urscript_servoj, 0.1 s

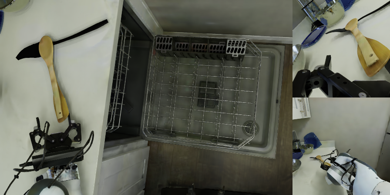R joints 127 66 -78 -116 -143 170 70, 465 514 60, 90 37 -22, 20 -81 -56, 88. Camera 455 0 856, 8 25 -96, 3 -97 -25
servoj([2.2127, 1.1583, -1.3684, -2.0188, -2.4894, 2.9720, 1.2175])
rq_move(0)

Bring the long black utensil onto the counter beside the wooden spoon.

servoj([2.3236, 1.1717, -1.4039, -2.1018, -2.5083, 2.9694, 1.2004])
